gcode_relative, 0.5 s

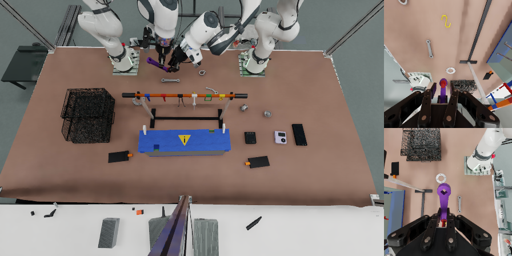R 257 -151 329, -1 -26 -97, -100 0 1, 18. L 258 -104 311, -1 -58 -82, 100 0 -1, 43. Camera 868 27 1050, -31 0 -95, -1 100 0

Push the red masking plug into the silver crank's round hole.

T1 G91 G1 X0.0 Y0.0 Z0.0 A0.0 B0.0 C0.0 S0.0
T2 G91 G1 X-0.4 Y-2.2 Z-3.6 A0.0 B0.0 C0.0 S43.8
